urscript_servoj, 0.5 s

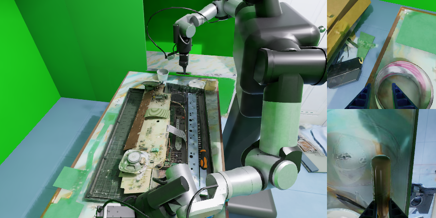R joints -42 -84 50 -113 -81 76 -49, 282 -347 53, -1 -1 -100, 1 -100 1, 15. L joints -3 34 31 -89 37 46 95, 445 585 78, 79 28 -55, 34 -94 1, 27. Camera 253 709 702, 11 -73 -68, -99 -16 0
servoj([-0.7397, -1.4580, 0.8764, -1.9648, -1.4083, 1.3194, -0.8618]) # right
rq_move(218) # right
servoj([-0.0597, 0.5976, 0.5338, -1.5586, 0.6523, 0.7961, 1.6586]) # left
rq_move(188) # left

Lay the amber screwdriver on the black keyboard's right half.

servoj([-0.8020, -1.4266, 0.8192, -2.2300, -1.4158, 1.4073, 0.1162]) # right
rq_move(255) # right
servoj([0.1229, 0.6979, 0.6842, -2.0045, 0.7996, 1.1873, 1.5240]) # left
rq_move(186) # left
